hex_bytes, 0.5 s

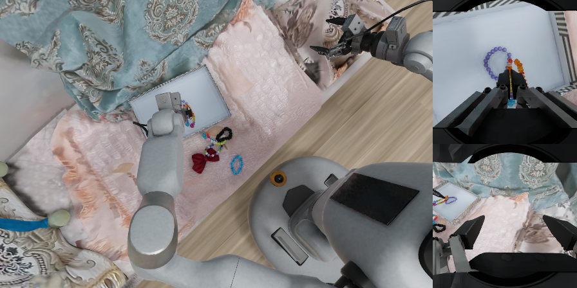R 313 863 448, -70 55 45, 53 -1 85, 98. L -121 1079 257, 8 92 39, 97 -16 17, 6. Camera 1143, 0 99 12, 100 0 0

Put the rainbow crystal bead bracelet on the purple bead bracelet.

80080080080080080000087D7878728257D56CFFFD
